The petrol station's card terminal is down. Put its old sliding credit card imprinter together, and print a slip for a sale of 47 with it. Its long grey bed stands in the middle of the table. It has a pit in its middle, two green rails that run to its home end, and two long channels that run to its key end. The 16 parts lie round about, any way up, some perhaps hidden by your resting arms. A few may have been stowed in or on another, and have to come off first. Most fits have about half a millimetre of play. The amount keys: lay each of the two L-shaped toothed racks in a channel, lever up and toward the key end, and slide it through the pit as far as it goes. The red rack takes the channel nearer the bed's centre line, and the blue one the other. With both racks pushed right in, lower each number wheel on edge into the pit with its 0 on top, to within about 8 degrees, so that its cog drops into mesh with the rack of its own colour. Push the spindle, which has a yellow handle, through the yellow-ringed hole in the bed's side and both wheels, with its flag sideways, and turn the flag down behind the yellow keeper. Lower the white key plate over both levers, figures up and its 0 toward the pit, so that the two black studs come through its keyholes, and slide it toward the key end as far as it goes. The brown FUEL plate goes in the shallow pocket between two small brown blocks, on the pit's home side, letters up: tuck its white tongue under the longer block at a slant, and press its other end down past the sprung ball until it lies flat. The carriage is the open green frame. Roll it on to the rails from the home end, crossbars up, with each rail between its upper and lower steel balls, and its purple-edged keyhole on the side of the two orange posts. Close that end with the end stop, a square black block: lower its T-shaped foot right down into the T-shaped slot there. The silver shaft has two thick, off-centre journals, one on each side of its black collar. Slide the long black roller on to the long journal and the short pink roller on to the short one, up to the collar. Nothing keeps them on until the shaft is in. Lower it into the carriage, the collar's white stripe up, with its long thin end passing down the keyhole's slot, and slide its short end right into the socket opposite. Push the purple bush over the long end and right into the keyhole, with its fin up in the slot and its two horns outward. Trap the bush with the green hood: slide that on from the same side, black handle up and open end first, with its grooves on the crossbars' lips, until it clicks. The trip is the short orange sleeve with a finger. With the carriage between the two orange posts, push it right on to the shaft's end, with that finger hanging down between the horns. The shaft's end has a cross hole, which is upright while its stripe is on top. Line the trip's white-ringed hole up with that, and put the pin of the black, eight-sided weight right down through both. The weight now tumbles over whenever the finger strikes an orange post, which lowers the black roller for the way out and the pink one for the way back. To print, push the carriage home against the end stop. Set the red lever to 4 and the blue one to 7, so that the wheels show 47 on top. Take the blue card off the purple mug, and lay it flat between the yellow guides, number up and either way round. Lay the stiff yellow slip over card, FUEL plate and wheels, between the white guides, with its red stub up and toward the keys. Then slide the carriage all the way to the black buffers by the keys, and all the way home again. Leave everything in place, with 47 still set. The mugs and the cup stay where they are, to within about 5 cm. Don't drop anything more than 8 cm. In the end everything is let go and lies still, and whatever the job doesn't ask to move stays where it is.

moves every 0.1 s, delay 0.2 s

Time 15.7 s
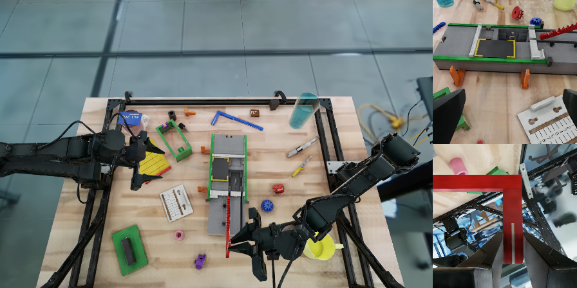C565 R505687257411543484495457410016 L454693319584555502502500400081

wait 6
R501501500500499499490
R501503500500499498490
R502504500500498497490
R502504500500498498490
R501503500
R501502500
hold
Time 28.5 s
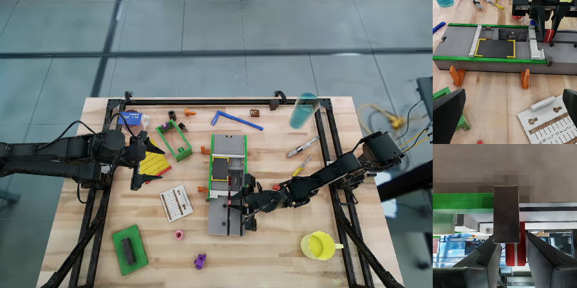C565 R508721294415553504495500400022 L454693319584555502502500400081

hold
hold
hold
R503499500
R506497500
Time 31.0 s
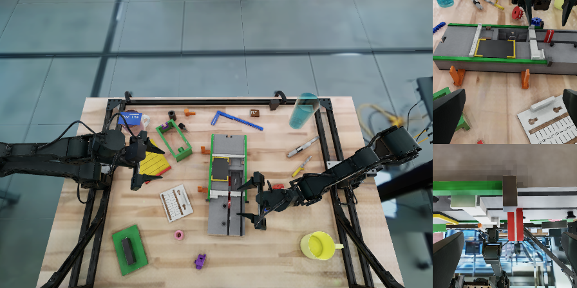C565 R515716294416554504495500400081 L454693319584555502502500400081

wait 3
R500486500
R501473500
R500457499500500501460
R501451500500500500460
R500467501480512501464
R500489501460523502484
R500501500449529502494
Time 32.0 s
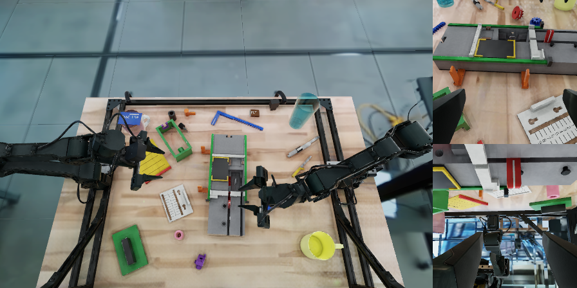C565 R515699294416554505490493401039 L454693319584555502502500400081

R500501500450529502500
R500500500450529502500
R500500499450529502500
R500500499450529502500
R500500499450529502500
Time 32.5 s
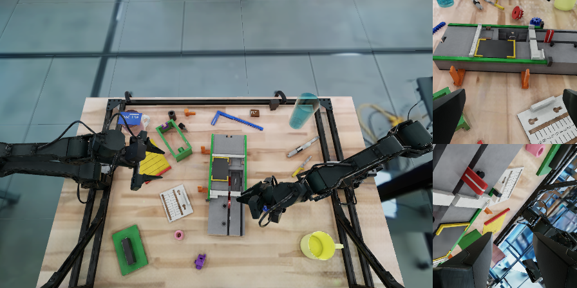C565 R515699294416553504450424459033 L454693319584555502502500400081

R500500500470517501500
R500499500490506500500
hold
hold
hold
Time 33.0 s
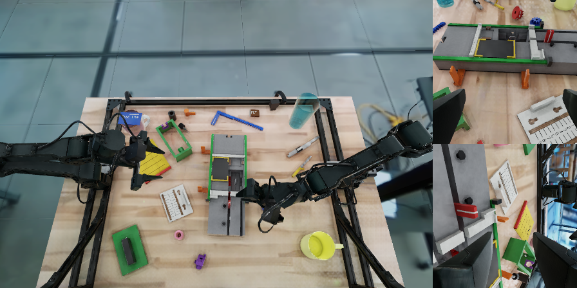C565 R515699294416554504447416509033 L454693319584555502502500400081

hold
R498500503499501500500
R494503514495506498500
R488505529490512496500
R485507543484518494500
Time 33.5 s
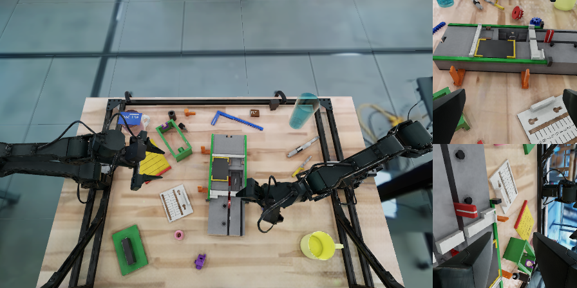C565 R514699296416554505447416512033 L454693319584555502502500400081

R485508556480524492500
R487510568476529492500
R492511577474533493500
R498512583472536494500
R507513585470538495500
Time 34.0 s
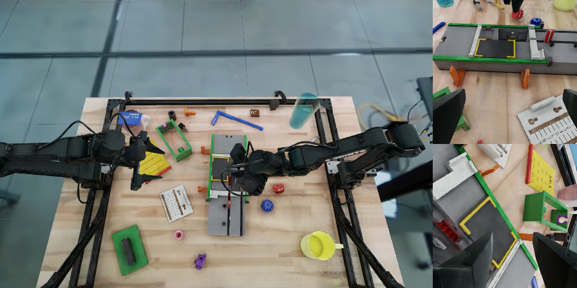C565 R508703326429568519455436562033 L454693319584555502502500400081

R515511584470539497500
R521510580471539498500
R526510572473537500500
R528508562476533501500
R526507551481528501500
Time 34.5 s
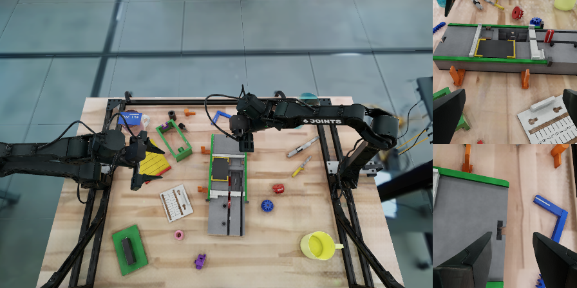C565 R516709367448583523511480597033 L454693319584555502502500400081

R521504536486521501500
R514503521491513501500
R506501508496505500500
hold
hold
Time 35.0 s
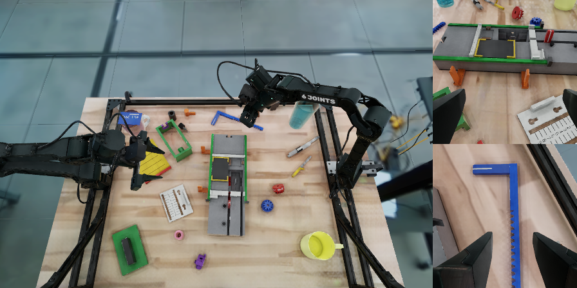C565 R525711383454587521543501590033 L454693319584555502502500400081

hold
hold
R494509504
R484528512
R477544517
R480539514
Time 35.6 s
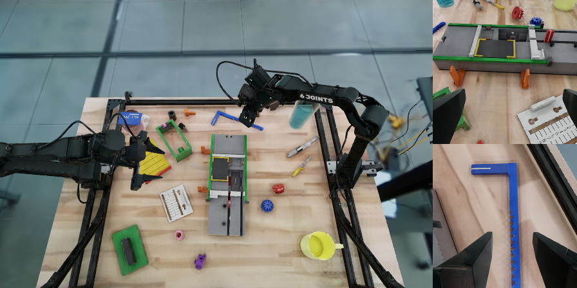C565 R522716385455587520542501591033 L454693319584555502502500400081

R490519507
R498504503
hold
hold
hold
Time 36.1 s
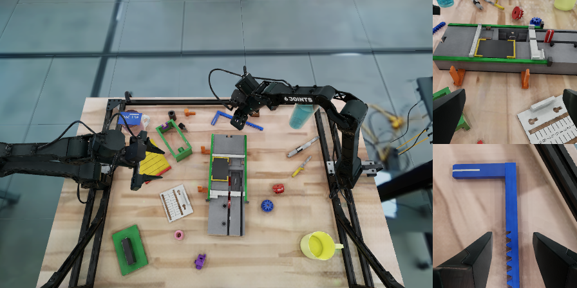C565 R517726388455587520542501591033 L454693319584555502502500400081

hold
R498503501
R496506502
R494507503501499500500
R495507503
R495506503
R496504502501500499500
R496503502
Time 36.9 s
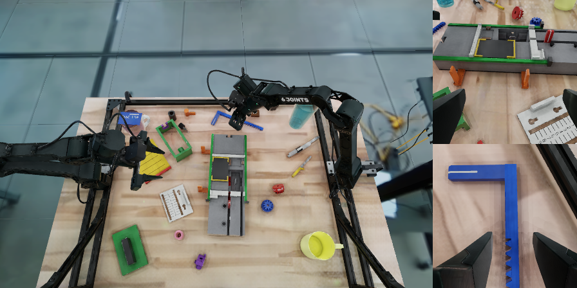C565 R515729389454587520542501591033 L454693319584555502502500400081

R497504502
R497505501
R497504501
R498504501
R498504501
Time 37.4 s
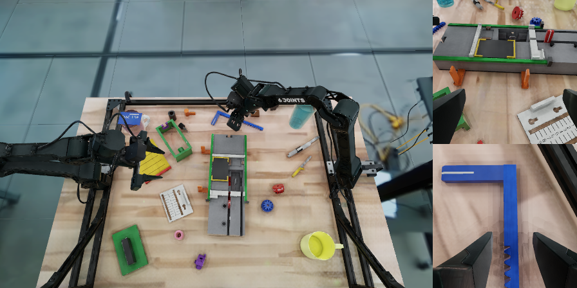C565 R514731390456587521542499591033 L454693319584555502502500400081

R498504501
R497504501
R497503501
R497503501
R498504501
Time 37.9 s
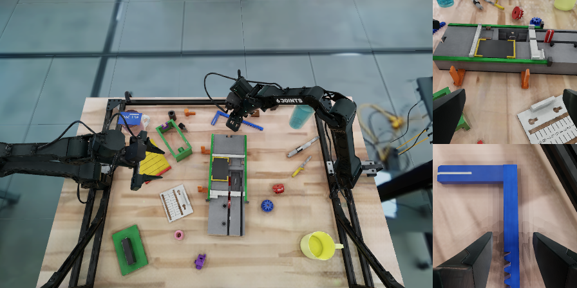C565 R513733390455587521542499591033 L454693319584555502502500400081

R497503501
R497503501
R498502501
R499501501500500500468
R500500500500500500468
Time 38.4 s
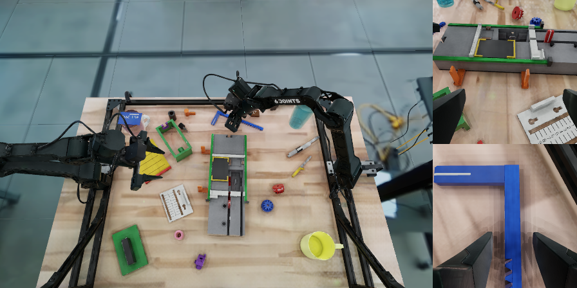C565 R512735390455587521541499591033 L454693319584555502502500400081

R499500499500499500480
R500501500500500500489
R500500501500500500489
R500500500500500500489
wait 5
R501487500
R501473500
R500454499
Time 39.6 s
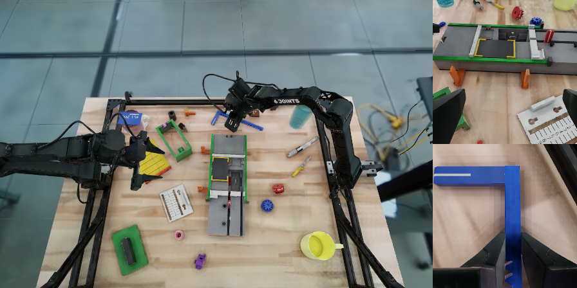C565 R512734390456587521541499591013 L454693319584555502502500400081

R500443499
R501439499
R501439499
R501439499
R501440499
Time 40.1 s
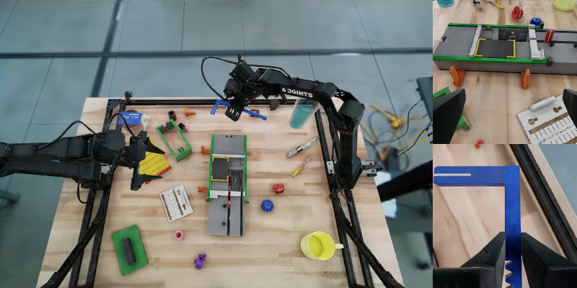C565 R512708391455587521541499591013 L454693319584555502502500400081

R501450499
R501460499
R500480499
R500494499
hold
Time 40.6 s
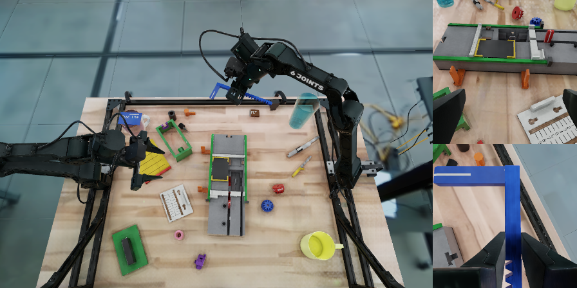C565 R512685390455587521541499591013 L454693319584555502502500400081

hold
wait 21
R499501497501498499490
R496503490505494496490
R494508479510489491490
R492512467516482486490
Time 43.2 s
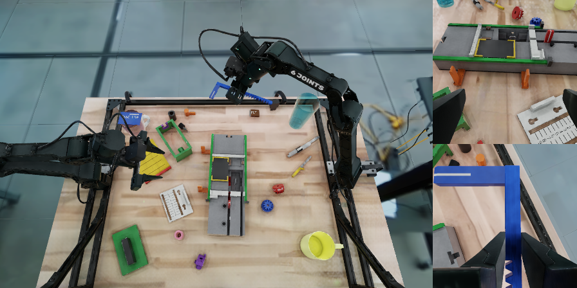C565 R512686389456587521538497592013 L454693319584555502502500400081

R492513458520477482490
R493513453524473480490
R496511449527470478490
R499509447529468477490
R503505447531467476490
